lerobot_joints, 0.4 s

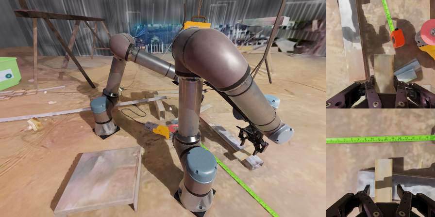R joints 52 -92 135 -132 -90 -13, 374 -479 71, 0 1 -100, 41 91 1, 71. L joints 36 -67 90 -114 -90 -105, 479 -67 145, 0 0 -100, -79 62 0, 50. Camera -363 -475 670, 66 55 -51, 64 -77 0
{"right_j1.pos": 52.3, "right_j2.pos": -92.3, "right_j3.pos": 135.0, "right_j4.pos": -132.0, "right_j5.pos": -89.7, "right_j6.pos": -12.9, "right_grip.pos": 81, "left_j1.pos": 36.2, "left_j2.pos": -66.5, "left_j3.pos": 90.2, "left_j4.pos": -113.5, "left_j5.pos": -90.3, "left_j6.pos": -104.8, "left_grip.pos": 57}

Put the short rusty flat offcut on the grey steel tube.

{"right_j1.pos": 46.1, "right_j2.pos": -101.8, "right_j3.pos": 124.1, "right_j4.pos": -111.7, "right_j5.pos": -90.0, "right_j6.pos": -19.0, "right_grip.pos": 98, "left_j1.pos": 31.0, "left_j2.pos": -47.4, "left_j3.pos": 63.3, "left_j4.pos": -105.8, "left_j5.pos": -90.5, "left_j6.pos": -110.0, "left_grip.pos": 11}
